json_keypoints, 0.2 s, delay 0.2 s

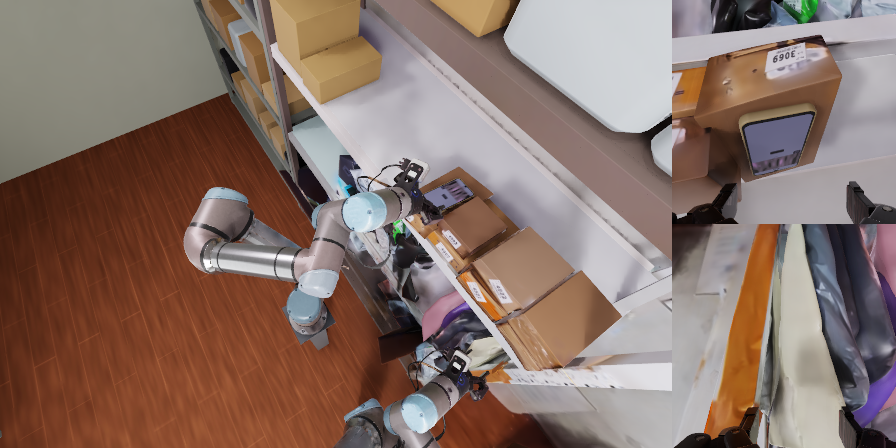R 366 -159 363, 87 -6 -50, 3 100 -6, 67. L 424 273 692, 83 6 -55, 3 99 16, 87. Camera -21 34 1403, 23 37 -90, 85 -52 0
{"right": {"points": [261.8, -152.2, 422.3, 364.2, -202.2, 365.0, 367.1, -115.7, 360.3]}, "left": {"points": [324.6, 265.4, 758.5, 425.9, 326.0, 700.8, 422.8, 220.4, 683.8]}}

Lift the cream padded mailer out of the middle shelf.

{"right": {"points": [261.7, -152.1, 422.1, 364.2, -201.8, 364.9, 367.1, -115.8, 360.1]}, "left": {"points": [324.2, 264.2, 762.4, 424.7, 326.8, 705.0, 422.2, 220.9, 686.1]}}
